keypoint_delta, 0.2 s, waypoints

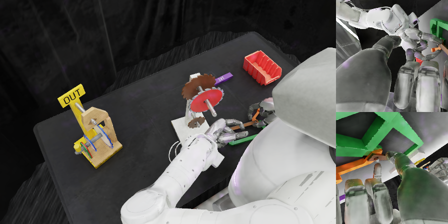R 364 937 589, -50 85 -17, 32 0 -95, 21, tips -43 -80 197, -41 -107 196, -24 -78 98, -3 -82 92, 18 -87 80. L 287 836 486, 98 18 3, -11 46 88, 21, tips -44 77 196, -43 106 195, -25 75 101, -5 78 96, 15 81 86. Camera 960, 1 83 56, 100 -1 0

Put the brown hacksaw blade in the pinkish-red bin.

R496506498507501480494501519t502496498i501503499 L500500500499502504500498496t500501500i500500500
